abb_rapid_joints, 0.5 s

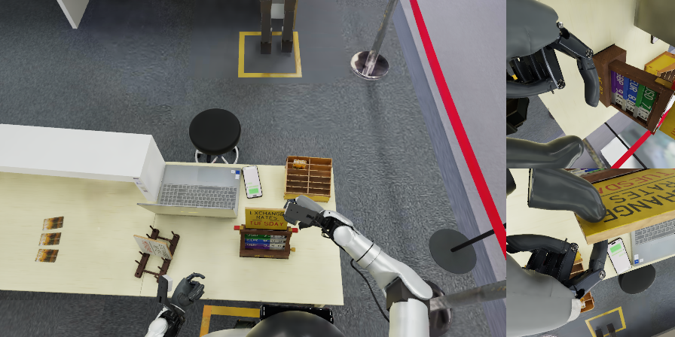R joints -62 -25 68 -80 -25 12 21, 475 -42 325, -11 82 -56, 98 1 -18, 7, tips 64 101 103, 63 113 139, 46 91 76, 21 106 83, 1 113 79. L joints 19 22 -20 -94 38 -10 -18, 255 226 206, 30 -91 30, -83 -9 55, 30, tips 59 -107 102, 57 -137 124, 32 -104 59, 13 -114 66, -8 -116 61. Camera 71 36 1385, 47 3 -88, 6 -100 0
T_ROB_R: MoveAbsJ [-62.5,-25.4,67.9,-80.2,-24.7,11.6,20.8], vmax, fine, tool0;
T_ROB_R: g_MoveTo 6.8;
T_ROB_R: Set_thumb [64.0,100.7,103.1];
T_ROB_R: Set_index [62.8,113.0,139.1];
T_ROB_R: Set_middle [45.8,90.6,75.6];
T_ROB_R: Set_ring [20.7,105.8,83.2];
T_ROB_R: Set_little [1.1,113.3,78.8];
T_ROB_L: MoveAbsJ [19.2,21.8,-20.3,-94.3,38.1,-10.5,-17.5], vmax, fine, tool0;
T_ROB_L: g_MoveTo 30.0;
T_ROB_L: Set_thumb [59.1,-107.0,102.3];
T_ROB_L: Set_index [56.6,-136.6,124.1];
T_ROB_L: Set_middle [31.9,-103.6,59.1];
T_ROB_L: Set_ring [12.9,-113.7,66.1];
T_ROB_L: Set_little [-8.3,-115.6,61.1];

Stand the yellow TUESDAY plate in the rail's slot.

T_ROB_R: MoveAbsJ [-61.6,-25.3,68.2,-79.7,-23.9,11.0,19.9], vmax, fine, tool0;
T_ROB_R: g_MoveTo 0.0;
T_ROB_R: Set_thumb [64.1,100.7,103.3];
T_ROB_L: g_MoveTo 34.8;
T_ROB_L: Set_thumb [59.1,-107.2,102.2];
T_ROB_L: Set_index [56.6,-136.5,124.0];
